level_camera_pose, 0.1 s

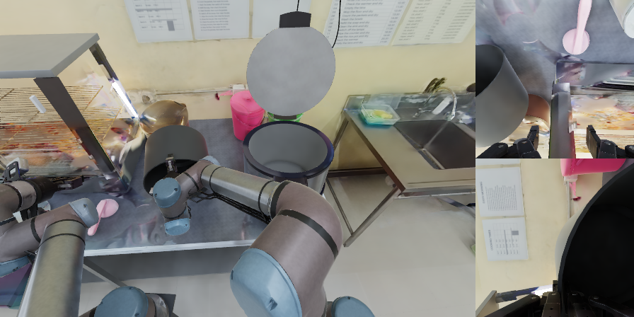R -274 617 597, -28 -2 96, -3 100 1, 6. L -570 566 445, -5 63 78, -100 0 -7, 61. Camera 916, 0 72 69, 100 0 0
R432654399472498596497600501006 L357641361495563578400500493061

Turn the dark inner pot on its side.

R432657404472506596499600493047 L357641361495563578400500493060
